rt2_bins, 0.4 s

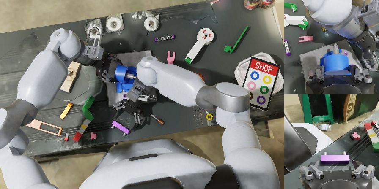R 248 59 20, -51 48 -71, 69 73 0, 89. L 435 29 122, -25 -52 -82, -91 42 1, 64. Camera 118 1 1500, 16 -3 -99, -18 -98 0

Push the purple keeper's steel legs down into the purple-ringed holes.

0 124 132 122 128 128 128 0 128 128 128 128 128 128 192
